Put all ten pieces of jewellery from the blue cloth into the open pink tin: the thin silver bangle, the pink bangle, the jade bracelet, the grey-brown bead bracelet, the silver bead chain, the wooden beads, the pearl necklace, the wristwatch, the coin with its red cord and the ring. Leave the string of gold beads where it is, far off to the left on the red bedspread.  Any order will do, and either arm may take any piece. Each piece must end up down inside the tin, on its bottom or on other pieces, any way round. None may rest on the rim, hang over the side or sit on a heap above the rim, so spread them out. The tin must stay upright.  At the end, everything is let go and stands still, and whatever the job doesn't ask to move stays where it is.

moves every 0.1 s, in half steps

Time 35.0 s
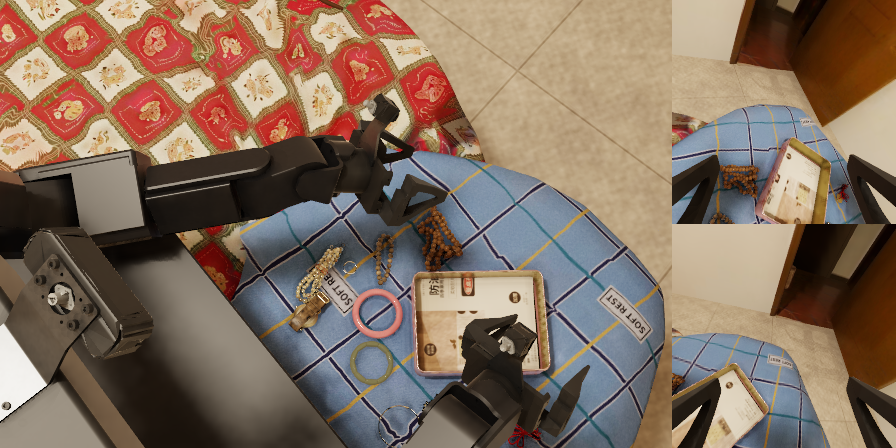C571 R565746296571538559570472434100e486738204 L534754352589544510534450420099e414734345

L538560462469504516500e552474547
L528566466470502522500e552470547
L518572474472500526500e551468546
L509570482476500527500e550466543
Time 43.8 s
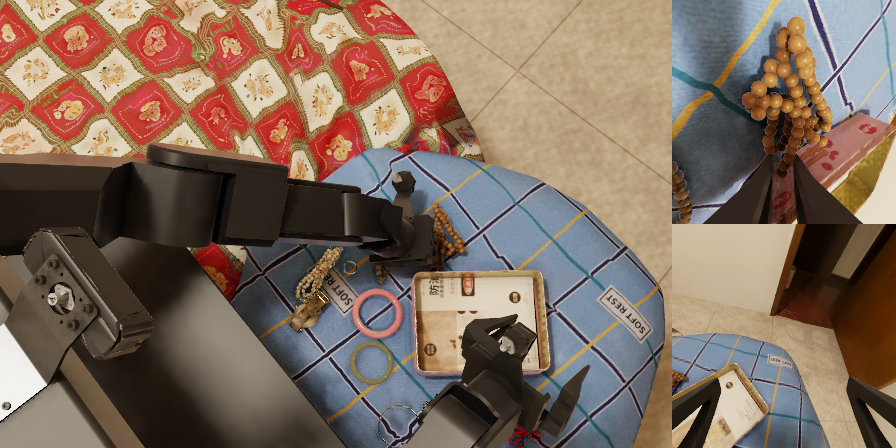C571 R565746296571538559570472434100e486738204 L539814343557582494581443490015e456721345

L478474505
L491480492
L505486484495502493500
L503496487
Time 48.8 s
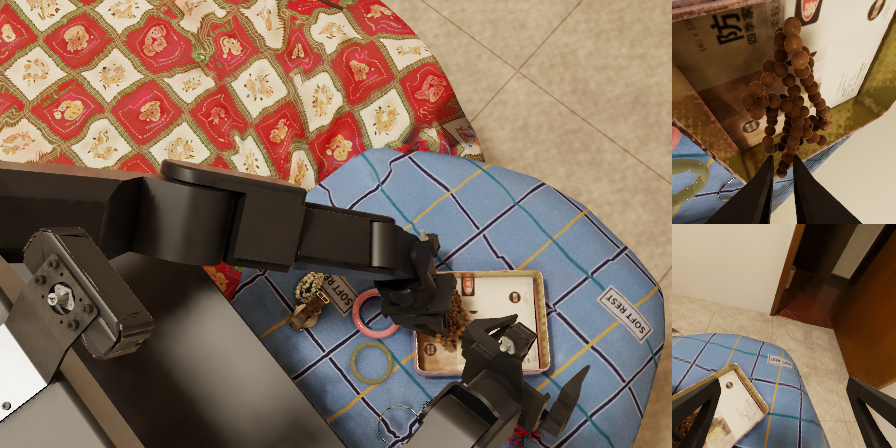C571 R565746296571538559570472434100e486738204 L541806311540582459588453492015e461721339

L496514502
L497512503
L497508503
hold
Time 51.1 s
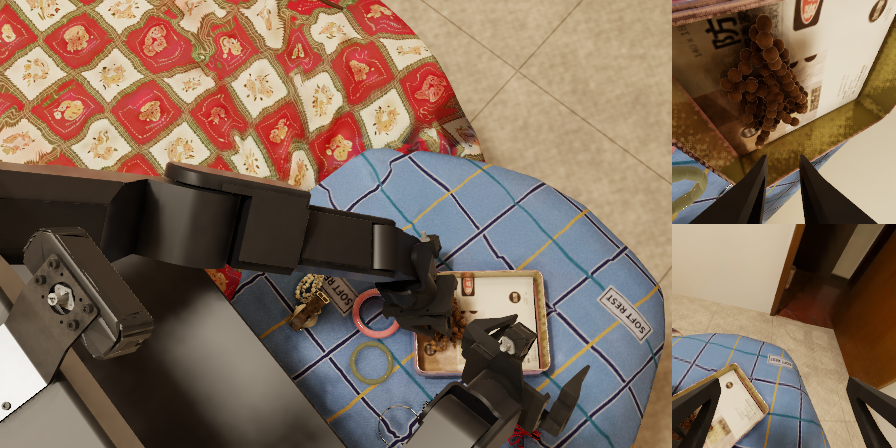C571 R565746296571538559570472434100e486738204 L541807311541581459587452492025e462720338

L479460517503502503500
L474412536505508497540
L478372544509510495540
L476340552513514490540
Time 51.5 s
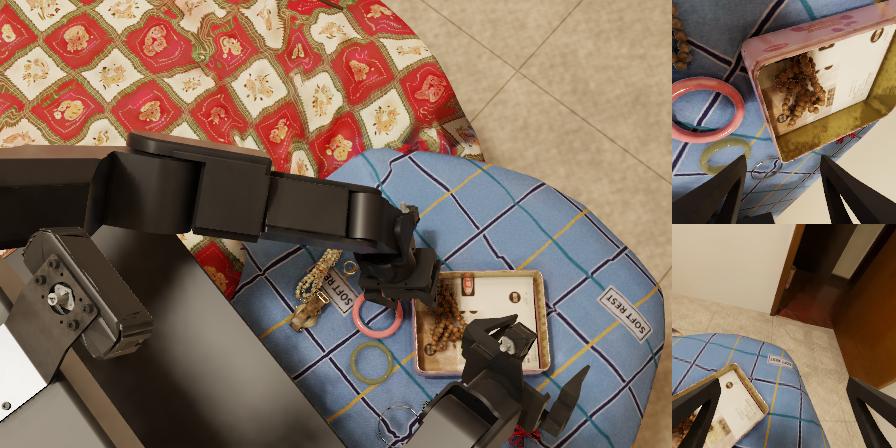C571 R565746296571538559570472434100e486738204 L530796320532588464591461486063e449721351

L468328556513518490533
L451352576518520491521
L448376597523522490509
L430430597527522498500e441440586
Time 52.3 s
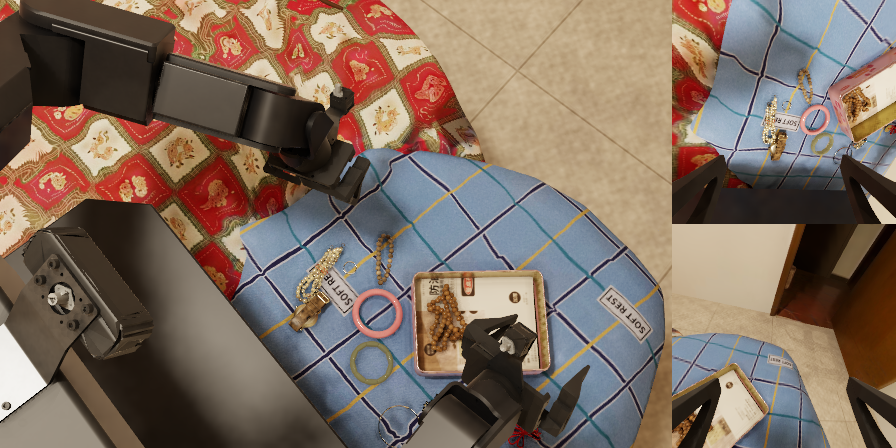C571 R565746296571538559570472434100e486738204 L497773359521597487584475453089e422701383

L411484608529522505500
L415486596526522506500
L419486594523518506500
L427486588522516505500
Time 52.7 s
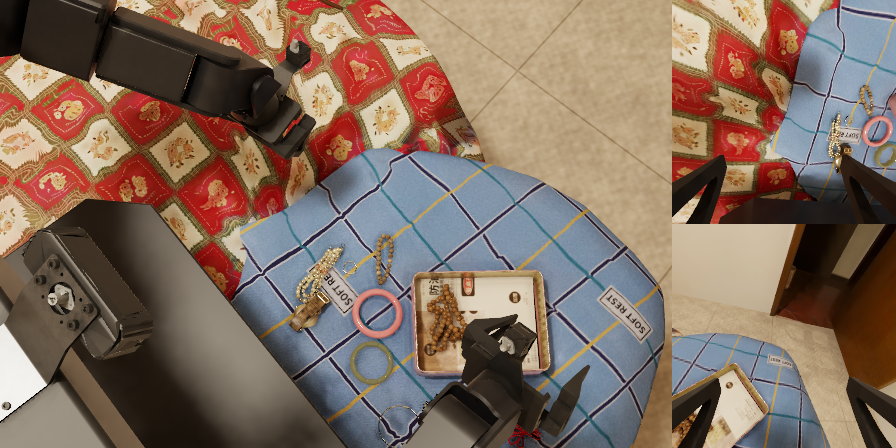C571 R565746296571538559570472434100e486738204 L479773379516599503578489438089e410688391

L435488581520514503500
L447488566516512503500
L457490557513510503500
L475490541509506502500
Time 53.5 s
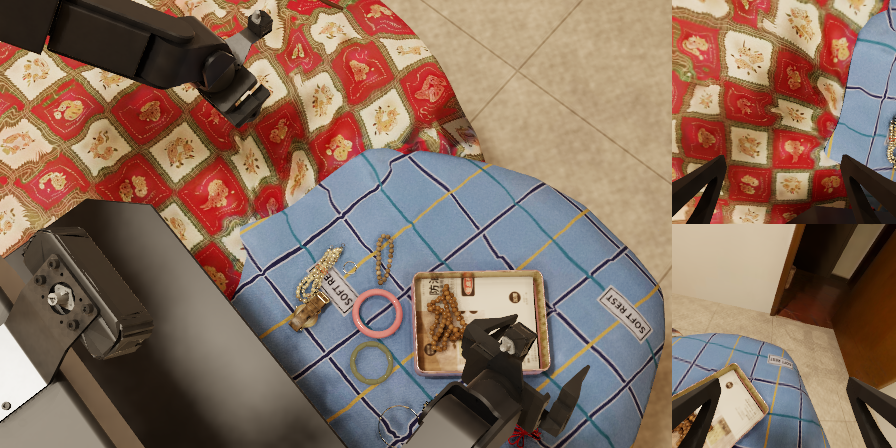C571 R565746296571538559570472434100e486738204 L465773393513598513571499430089e400680393

L508490509
L508490509
L508492506
L502496504
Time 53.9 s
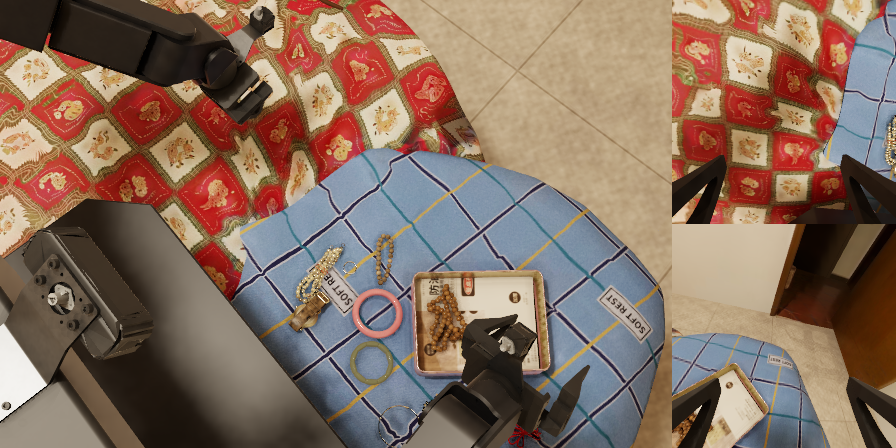C571 R565746296571538559570472434100e486738204 L466771393514598513571499430089e400679394

hold
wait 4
R498500506e504500501
R492502522502494504500e513500506
R478504549505488509500e528498510
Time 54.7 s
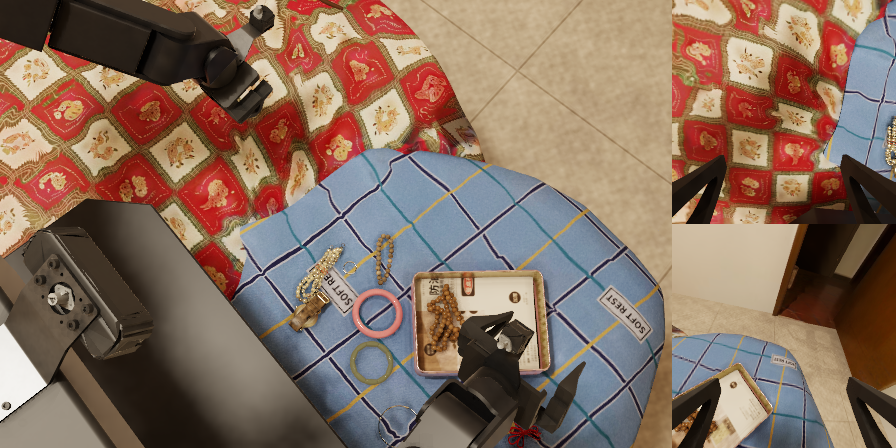C571 R563746298569538561572475435100e487738205 L466771394514598514571499430089e400679394

R474506571507484513500e546496519
R466508588504478514500e564492523
R456518593502474517500e574488526
R441528596498472522500e581484529
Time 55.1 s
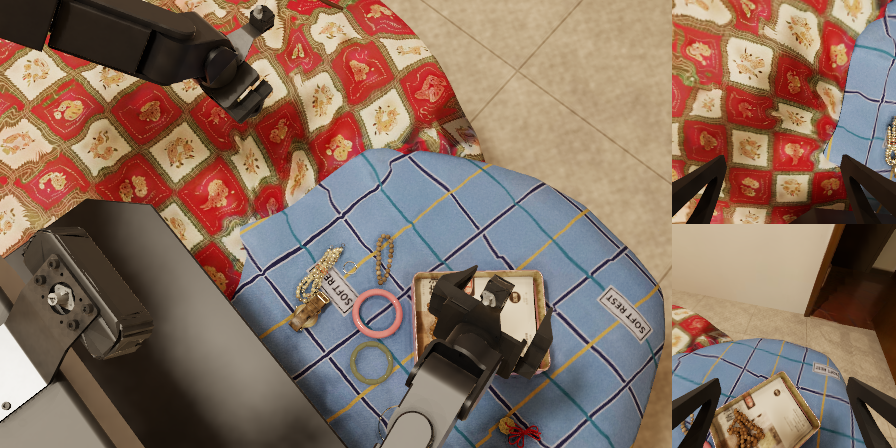C571 R554749315553544572583488446100e498737209 L466771394514598514571499430089e400679394

R434540588491470524500e585478532
R426550579486468524500e589472536
R428564561478472524500e592466535
R429580538471472523500e592460535
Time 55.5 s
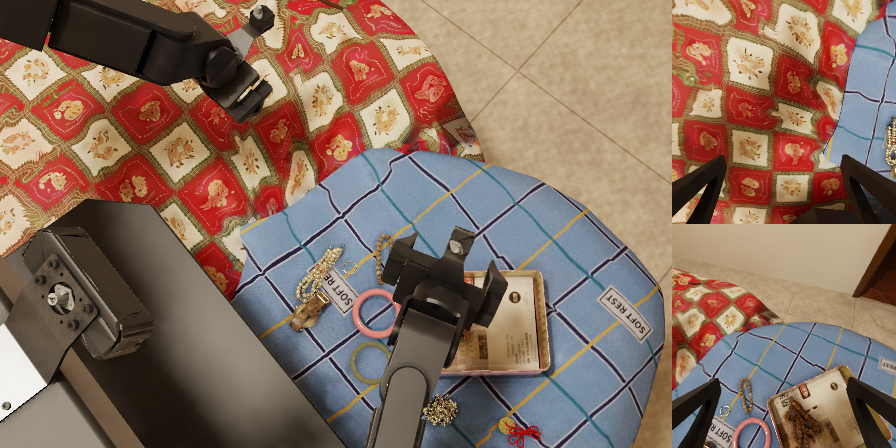C571 R537760330527559576593503464100e514731216 L466771394514598514571499430089e400679394

R437592511465476521500e589454536
R455602482458480517500e586450533
R471608456452484515500e582446532
R490608433450490511500e576444530
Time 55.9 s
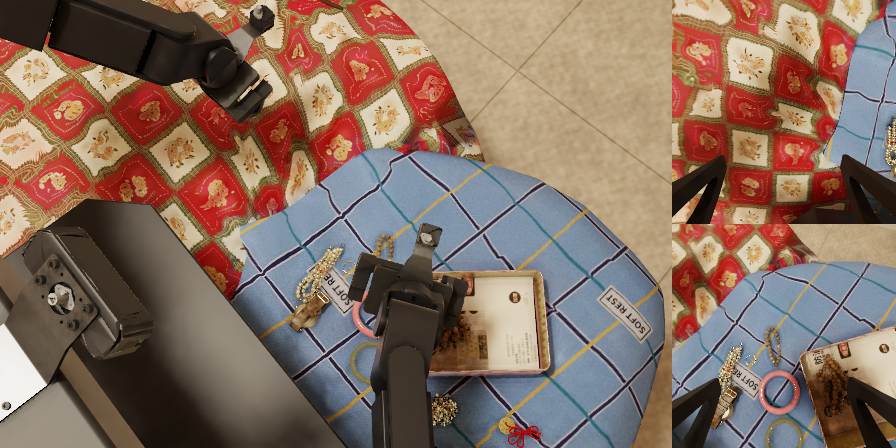C571 R526777327508579561596511474100e528724222 L466771394514598514571499430089e400679394

R509602412448494507500e568442527
R528594394445498505500e562442522
R547580387448502501500e556444519
R559566385453506498500e549446516
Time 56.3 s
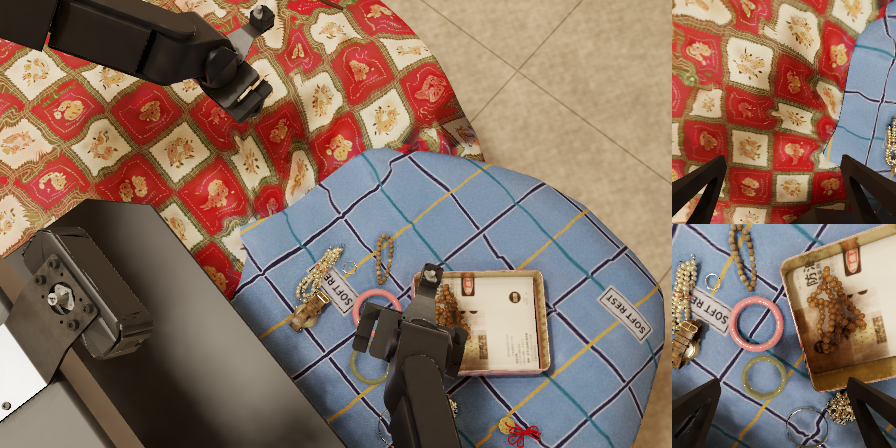C571 R527797306500597526595508471100e541713228 L466771394514598514571499430089e400679394

R562552388458508495500e541452513
R561538398462508493500e534458509
R553524414468508495500e527464508
R547512438478508495500e521472506
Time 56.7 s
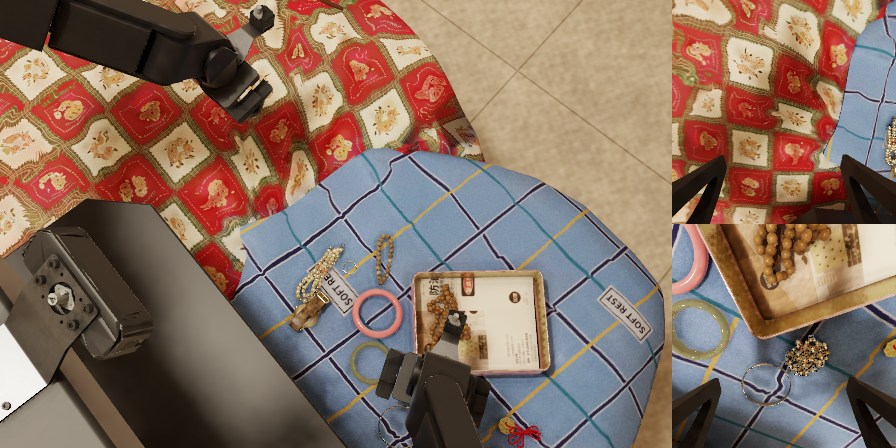C571 R535804287502600502594499465100e546706230 L466771394514598514571499430089e400679394

R537504460488504496500e514480501
R523500480495502496500e508490499
R515498494
R511496499
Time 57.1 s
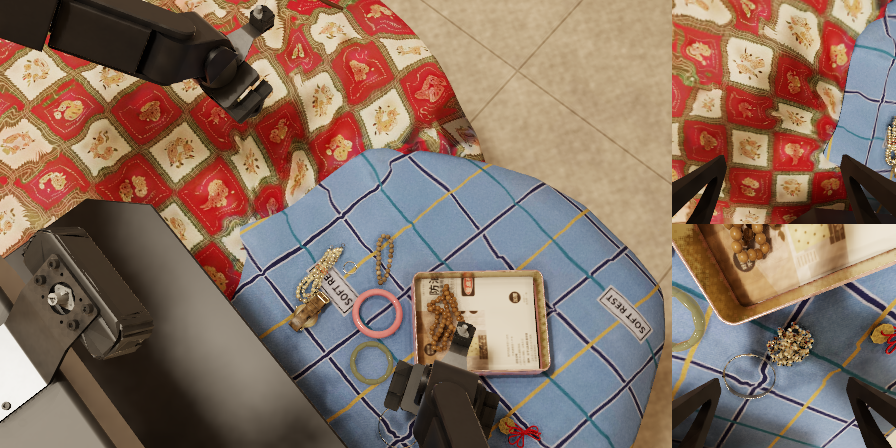C571 R537805283503600498594497465100e548704230 L466771394514598514571499430089e400679394

R513496500
R513496500
R513496500
R511498499
R507498498
R503500497
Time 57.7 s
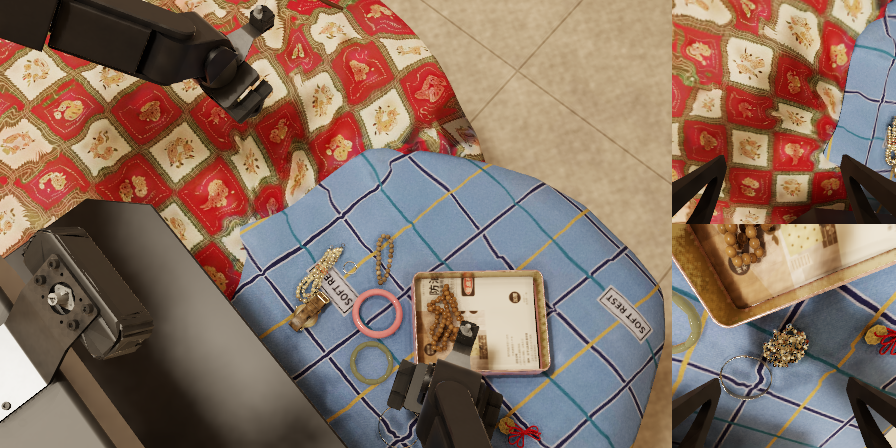C571 R539805283504600498593496464100e548704230 L466771394514598514571499430089e400679394

hold
hold
hold
R497512503499500502471
R492526507500500503471
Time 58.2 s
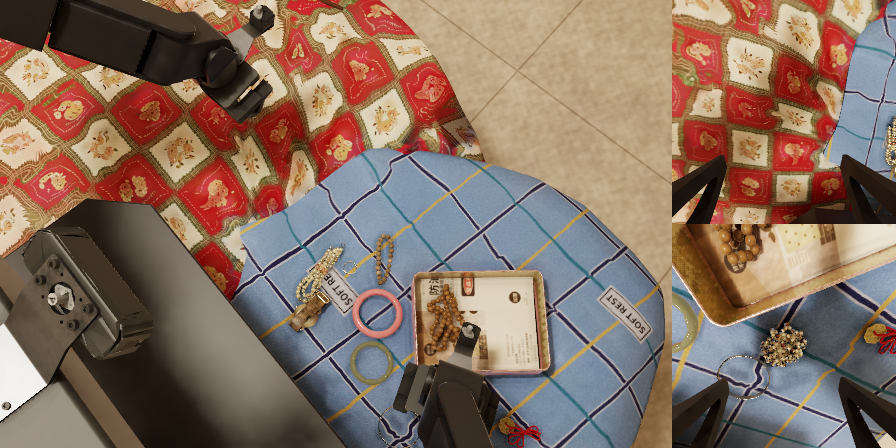C571 R539805283503600498593496464087e548704230 L466771394514598514571499430089e400679394

R494536508502500501484
R484540507
R479530504
R474522494496500505500
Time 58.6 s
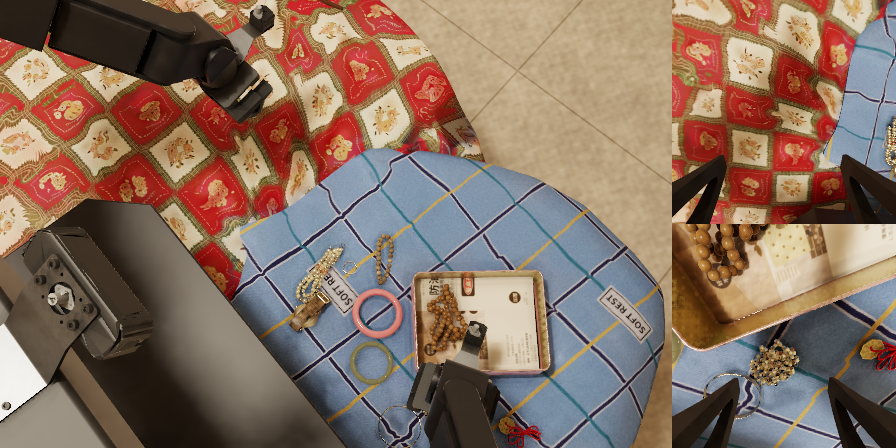C571 R542809284505600499593495464070e547705232 L466771394514598514571499430089e400679394

R474514494
R473512499
R473512499
R473512499
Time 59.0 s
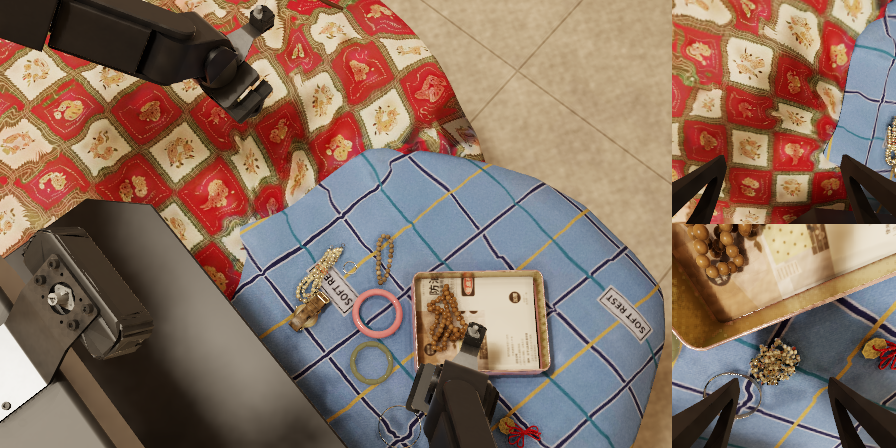C571 R541810284504600499593496464070e547706233 L466771394514598514571499430089e400679394

R477510500
R487506500
R497502500
hold
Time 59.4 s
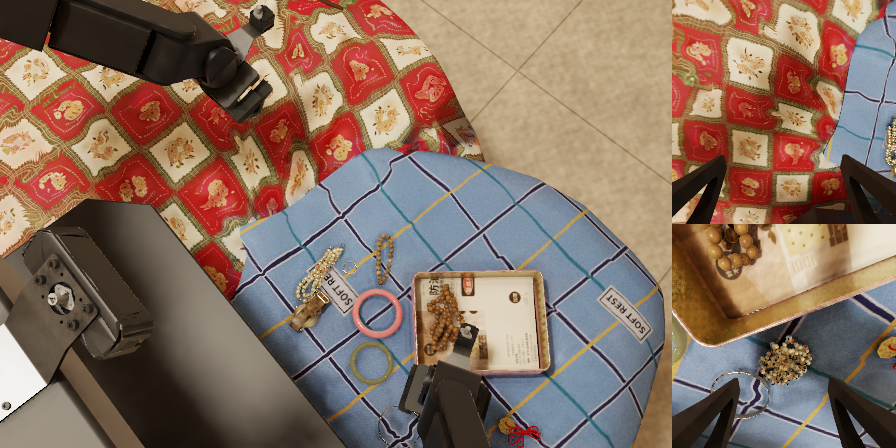C571 R539811284503600498593497464070e546707233 L466771394514598514571499430089e400679394

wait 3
R498510499
R501520498
R503532497
R505538497
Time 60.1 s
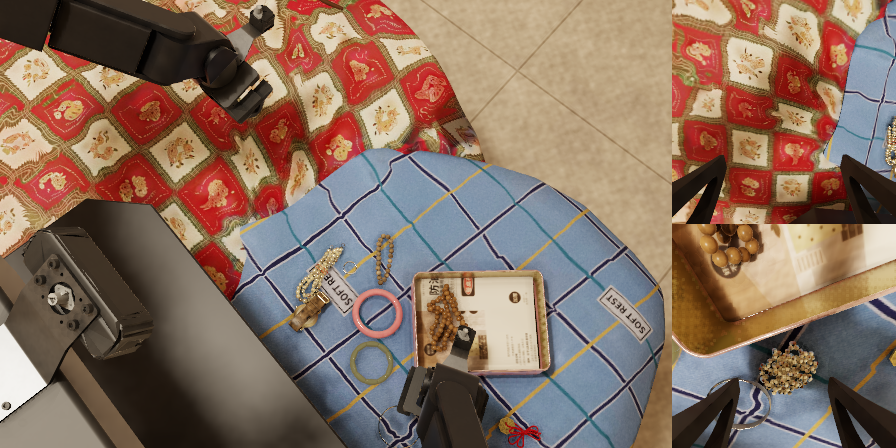C571 R539815284502600498594497465070e544709234 L466771394514598514571499430089e400679394

R507534495
R507528495
R507516498
R506508499
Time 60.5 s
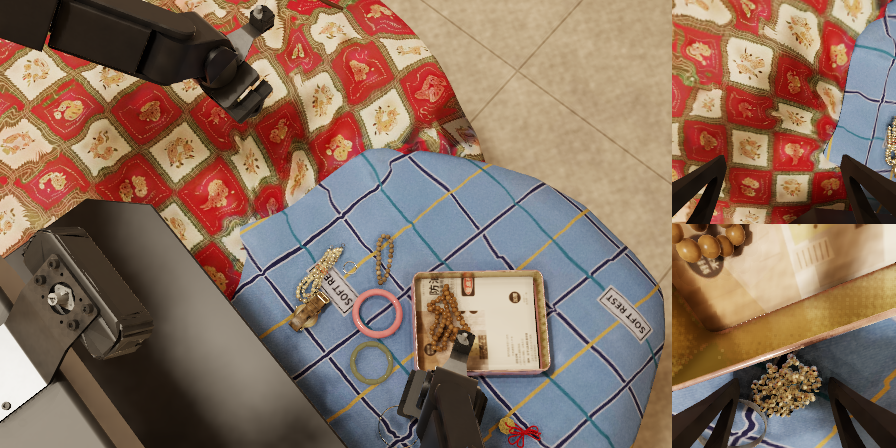C571 R539820283502600498593497464070e542711237 L466771394514598514571499430089e400679394

R503502500501500498495
R503502500500500500495
hold
hold
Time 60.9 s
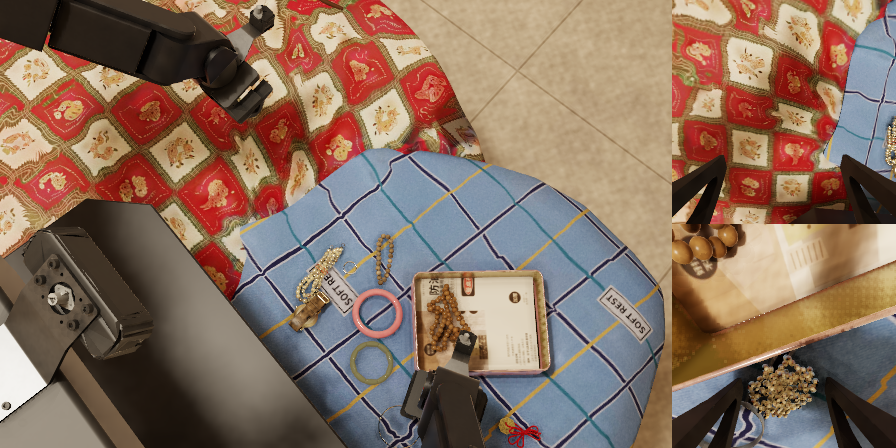C571 R540820283503600497593496464065e542711237 L466771394514598514571499430089e400679394

hold
hold
R499502502503500500460
R499502502503500500460
R489502504502498501460
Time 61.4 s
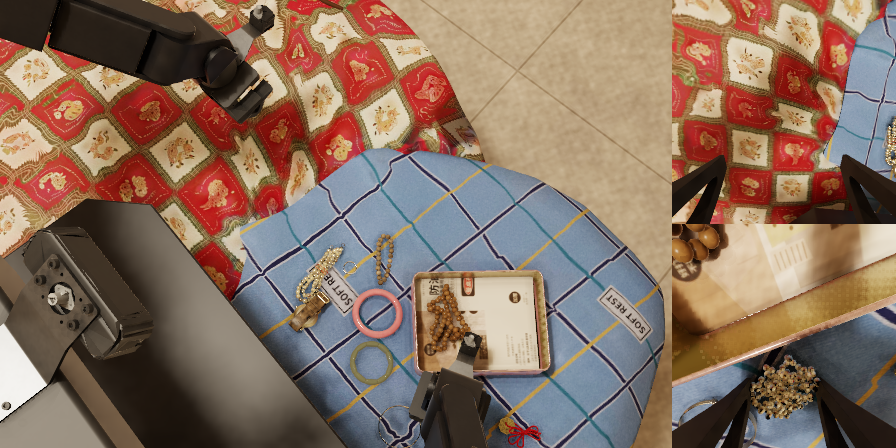C571 R542820283504600497593495462050e542711236 L466771394514598514571499430089e400679394

R486502504500498503460
R486502504500496503460
R488502506502498501460
R487502507
R485502506
R486502504
R486502504
R486502504
R486502504
R486502504
R486502504
R495466509
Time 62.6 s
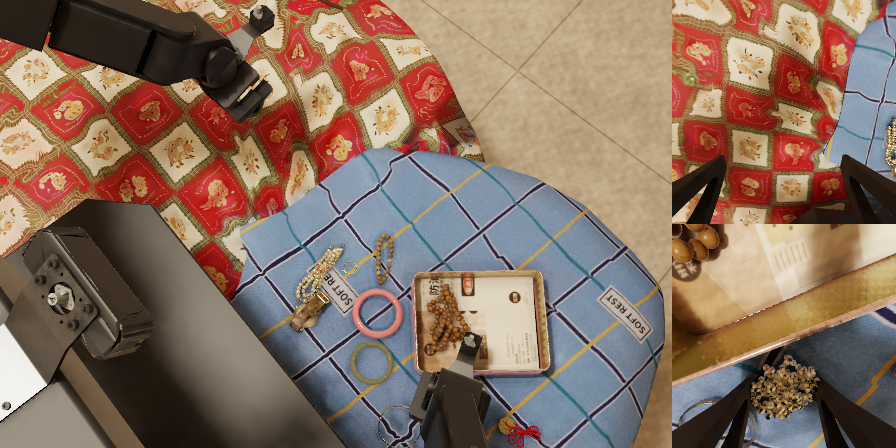C571 R541819283504600497593495462050e543710236 L466771394514598514571499430089e400679394

R504432511
R545398543505496491490
R603378567506500477490
R630416607511500468490
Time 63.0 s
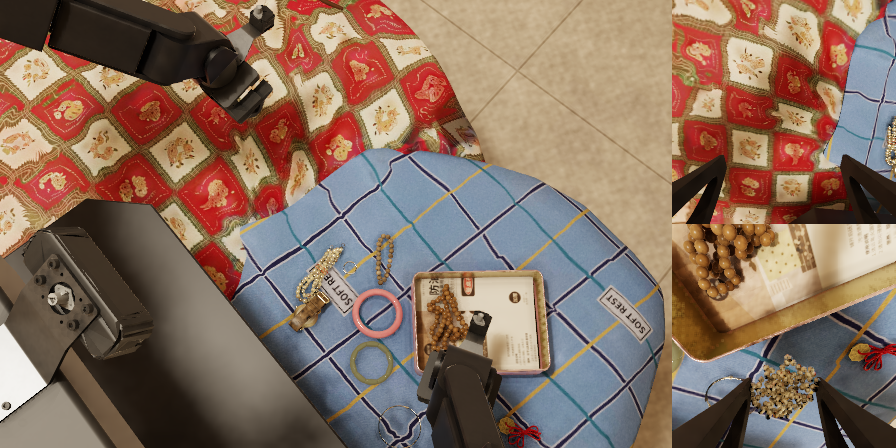C571 R547805290509600497592490463050e547705238 L466771394514598514571500430089e400679394

R621464618511498468490
R608508599503502471490
R600516583503504474490
R590516541500506477490
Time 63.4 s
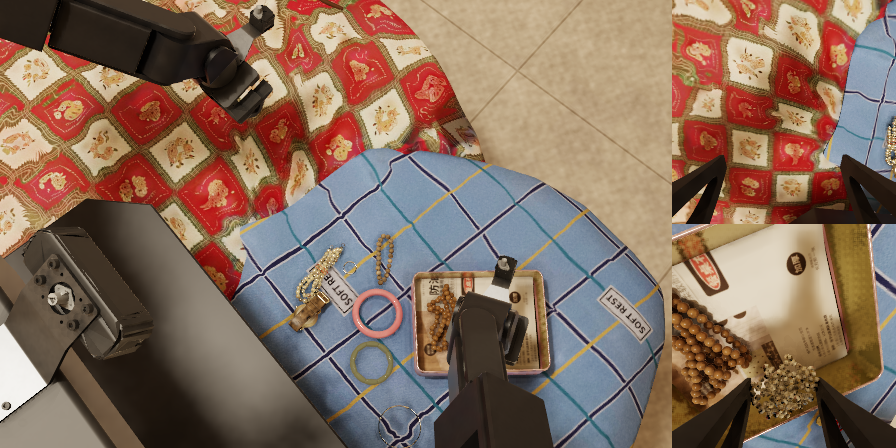C571 R560808309523597502591480464050e543705254 L466771394514598514571500430089e400679394

R570518505497506485490
R545520492498504490490
R536522490498504493490
R514526496
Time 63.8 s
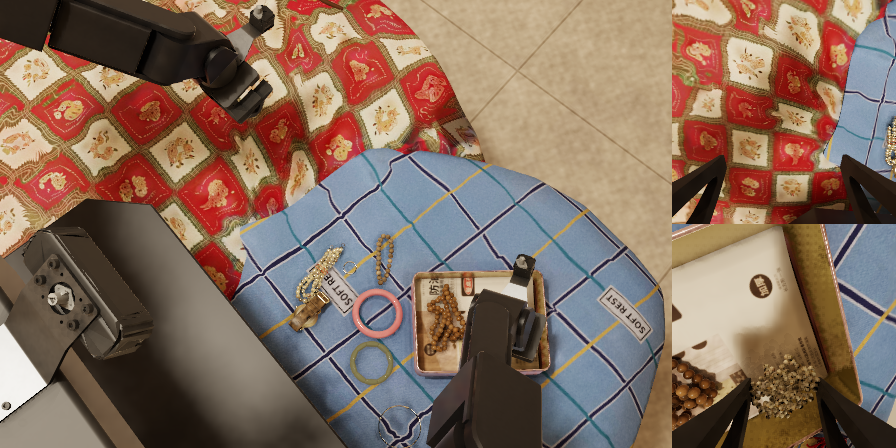C571 R567812310527596502589475463050e539707261 L466771394514598514571500430089e400679394

R507526495
R511520493
R518514491
R518508491
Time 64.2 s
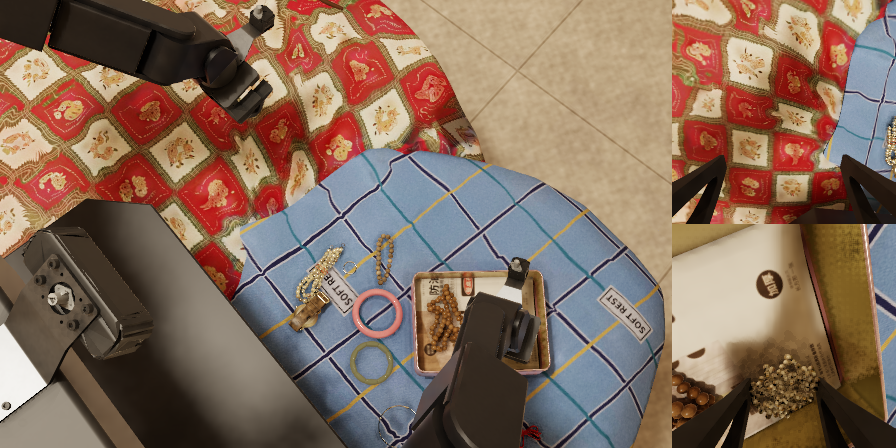C571 R566816310527596501590475463050e535709265 L466771394514598514571500430089e400679394

R513506493
R509502495
R507500498
R507498498
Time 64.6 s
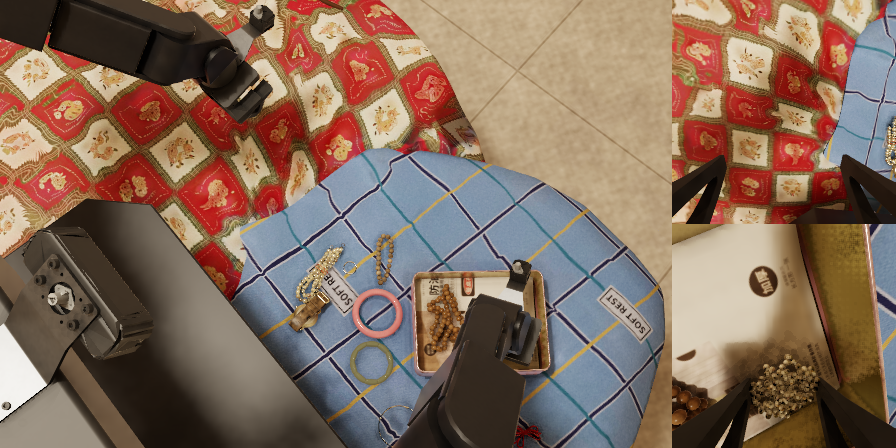C571 R567817309528596501589475463050e533709266 L466771394514598514571500430089e400679394

R507498498
R507498498
R507498498
R507498498500500497514
R506498499500500497511
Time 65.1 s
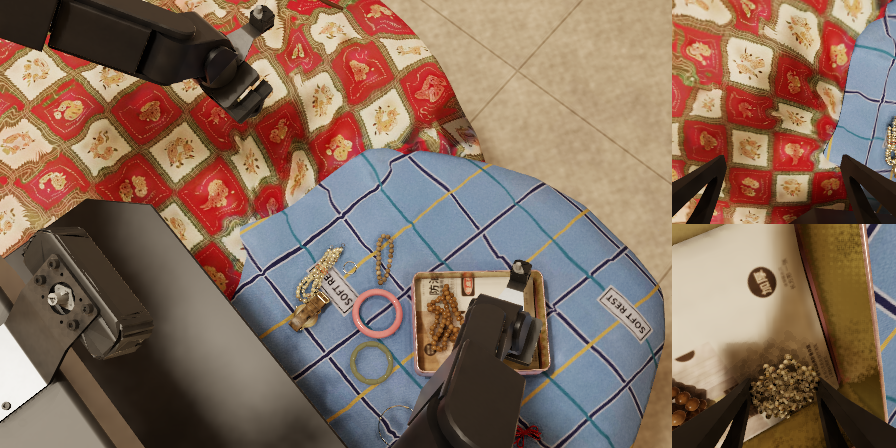C571 R567817309528596501589474462054e533709266 L466771394514598514571500430089e400679394

R504498498500500500510
hold
R504498498
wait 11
R492464504
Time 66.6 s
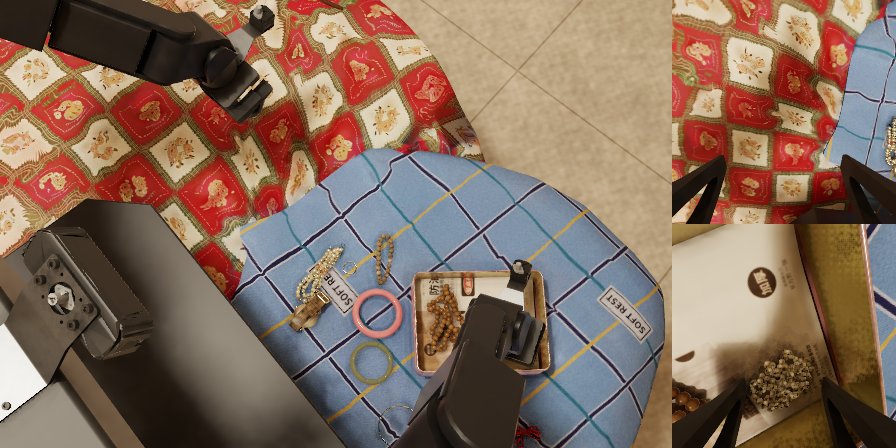C571 R567817308528596499588474461059e535709265 L466771394514598514571500430089e400679394

R484428507500500503500
R452402531510492510500
R433390554512490510500
R381432571513488516494
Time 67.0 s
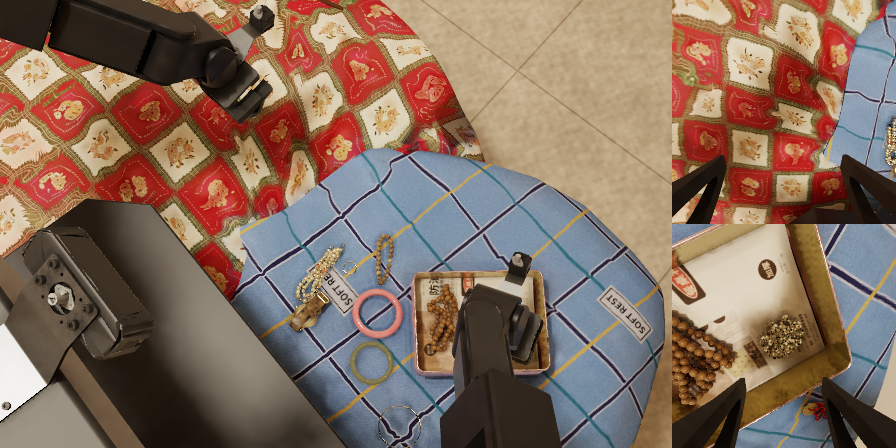C571 R560802309524597499589477460058e544703254 L466771394514598514571500430089e400679394

R354472580513486518494
R344494573511488522500
R338504562508492525500
R336508551507494523500
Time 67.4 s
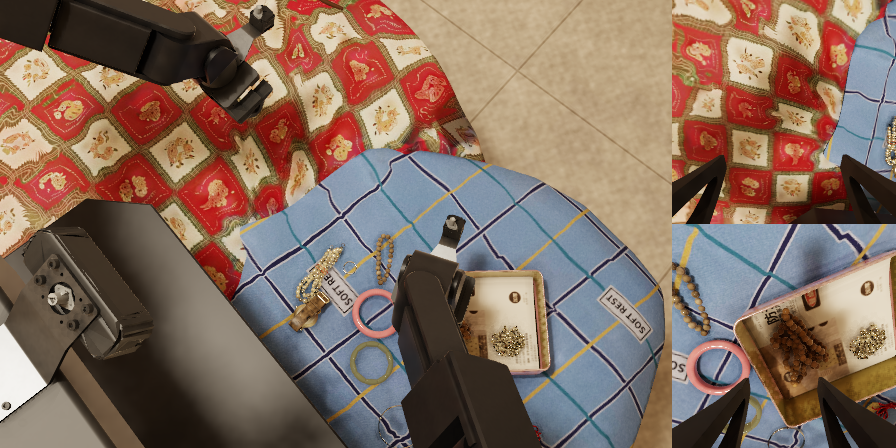C571 R538799321515599507592489464053e541705258 L466771394514598514571500430089e400679394

R342504553508492522500
R348502552507492523500
R356500551507494523500
R378524540506496518500
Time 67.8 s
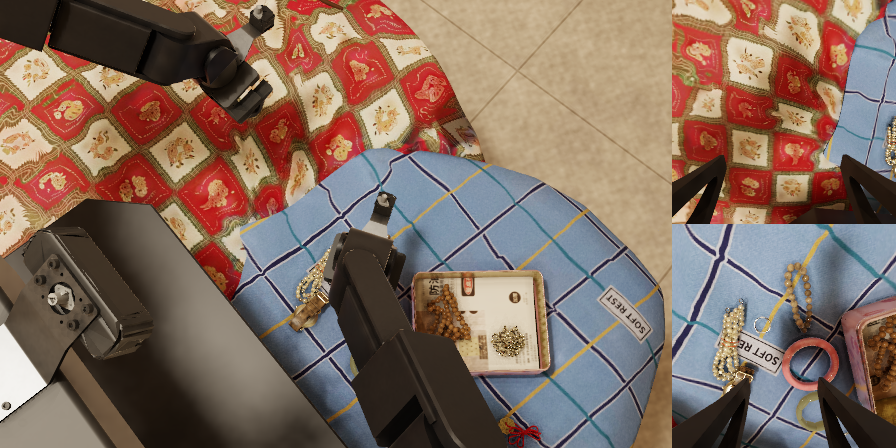C571 R512799331501599512594503467053e532711265 L466771394514598514571500430089e400679394

R394546533506496515500
R426560515498500512500
R455560505497502507500
R487538500
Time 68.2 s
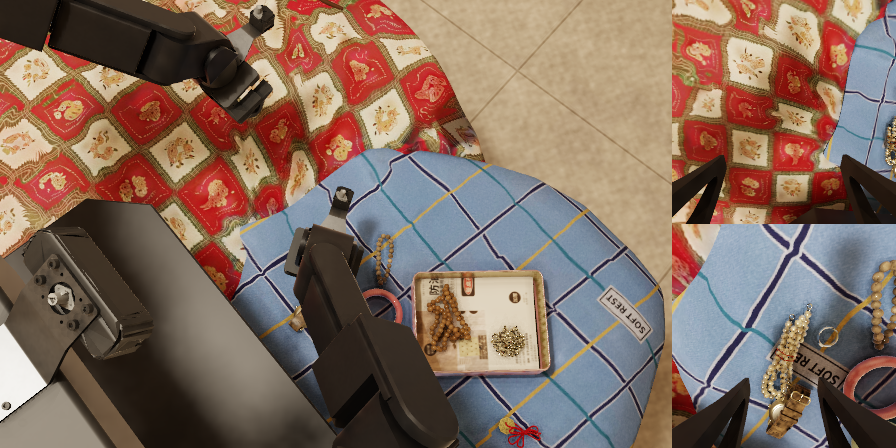C571 R496808337493599515595511471053e522717271 L466771394514598514571500430089e400679394

R497520495
R495506496
R491504498
R491504498
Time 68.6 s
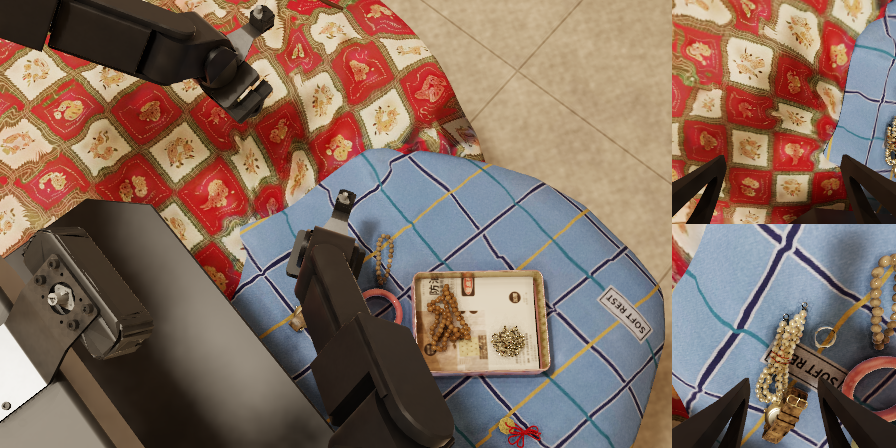C571 R496809337494599514595510470053e521717271 L466771394514598514571500430089e400679394

R490504500
R491504498
R491502498
R493500499
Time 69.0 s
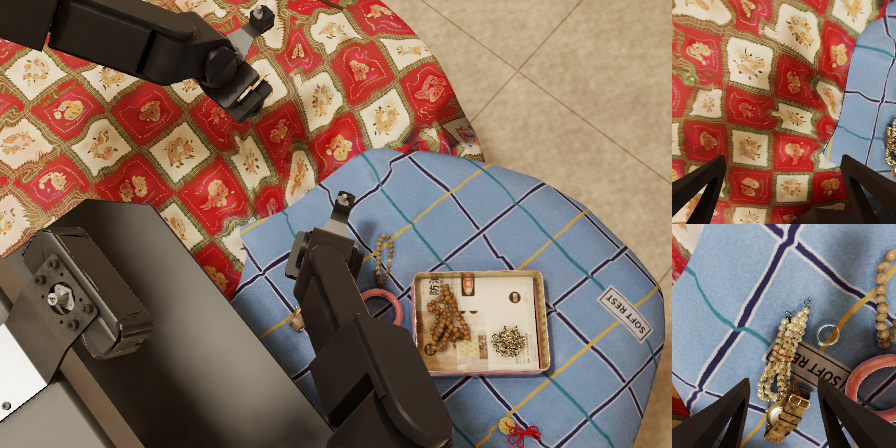C571 R496809336493599514595511469053e520718271 L466771394514598514571500430089e400679394

R496498502
R496498502
hold
hold
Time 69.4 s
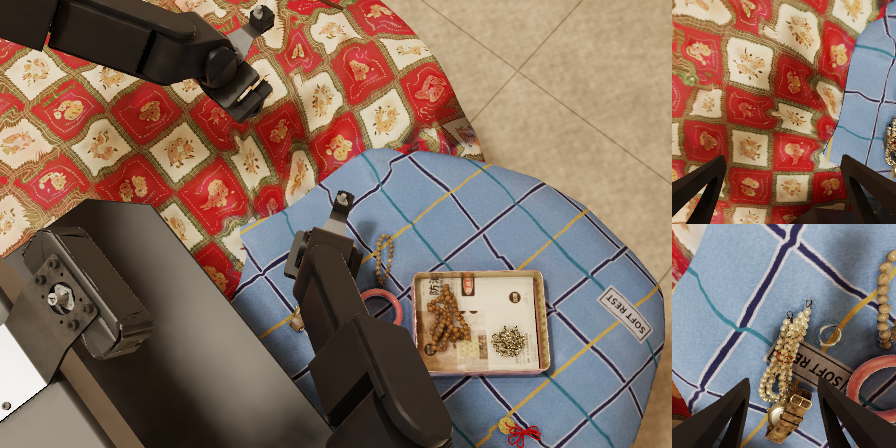C571 R495809336493599514595511469053e520718271 L466771394514598514571500430089e400679394

hold
R499506502500500503500
R499512502502500504500
R502524501502502504500
R504532498
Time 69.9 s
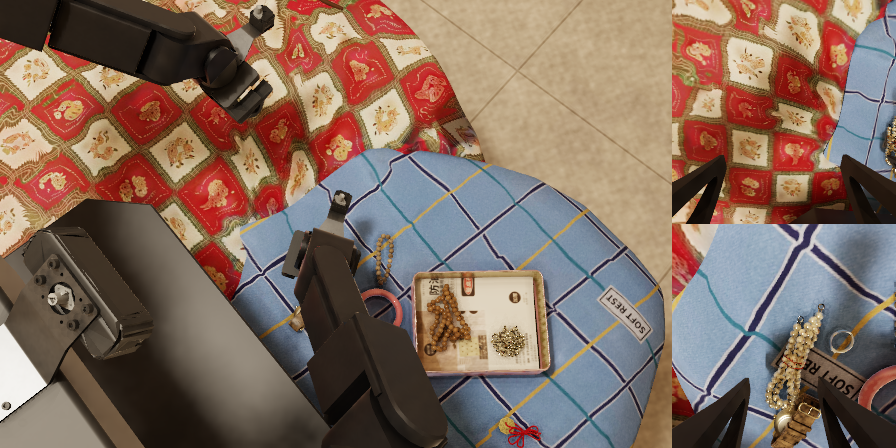C571 R494812338489598516594515470053e519718272 L466771394514598514571500430089e400679394

R507534498
R504532501
R506526499
R507522498
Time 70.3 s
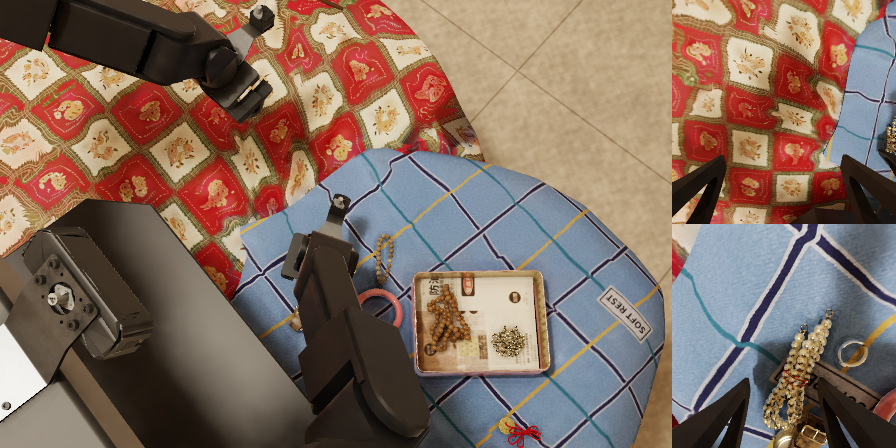C571 R493816338489598516594515470053e515719274 L466771394514598514571500430089e400679394

R508514496
R508508496
R505506497
R505504497
R505504497
R505504497
R505504497
